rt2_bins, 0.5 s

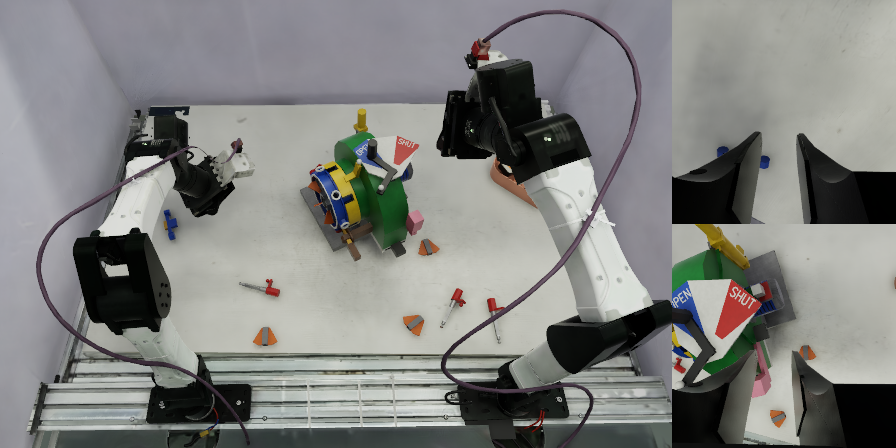R 365 -168 347, 75 21 -62, 13 -98 -17, 28. L 392 301 125, 32 -33 -89, -87 -47 -14, 29. Camera -165 18 971, 51 2 -86, -1 -100 -2

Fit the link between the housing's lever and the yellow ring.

0 128 128 128 128 128 128 166 160 170 120 188 155 113 165
